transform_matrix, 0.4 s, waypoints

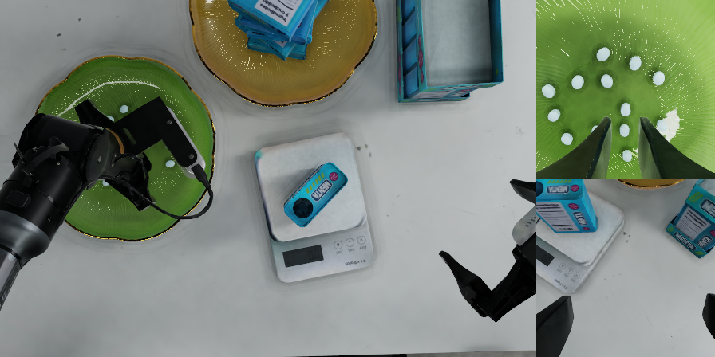R 233 -244 182, 41 39 -82, 69 -72 0, 100. L 326 164 49, 0 -2 -100, -86 -50 1, 19. Camera 288 -29 805, 0 2 -100, -4 -100 -2
right matrix: 0.596 0.690 0.410 0.233 0.569 -0.723 0.392 -0.244 0.567 0.000 -0.824 0.182; gripper: 0.100
left matrix: 0.504 -0.863 0.001 0.326 -0.863 -0.504 -0.022 0.164 0.020 0.010 -1.000 0.049; gripper: 0.019

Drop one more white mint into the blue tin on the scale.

right matrix: 0.596 0.690 0.410 0.233 0.569 -0.724 0.391 -0.244 0.567 0.000 -0.824 0.182
left matrix: 0.505 -0.863 -0.005 0.326 -0.863 -0.505 -0.023 0.163 0.017 0.016 -1.000 0.016; gripper: 0.020
